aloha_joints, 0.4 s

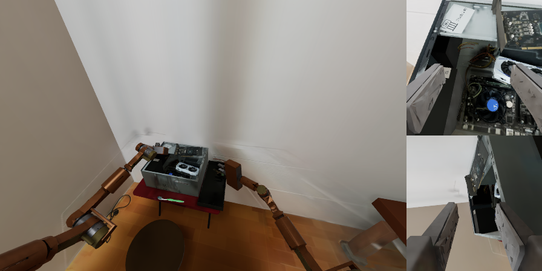R joints 121 -97 -86 -69 60 30 30, 716 -108 287, 76 60 -26, -20 -16 -96, 27. L joints 38 93 -78 -63 2 63 -28, 849 301 302, 70 -6 -71, -8 -100 1, 48. Base. Head 0 34. Camera 113 0 933, 83 0 -56, 0 -100 0
[0.662, 1.631, -1.360, -1.106, 0.043, 1.103, -0.485, 0.57, 2.106, -1.685, -1.498, -1.197, 1.050, 0.522, 0.520, 0.32, 0.000, 0.000, 0.000, 0.000, 0.591]

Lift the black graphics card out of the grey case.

[0.662, 1.631, -1.360, -1.106, 0.043, 1.104, -0.486, 0.54, 2.106, -1.685, -1.498, -1.197, 1.050, 0.523, 0.520, 0.30, 0.018, -0.011, 0.008, 0.000, 0.591]
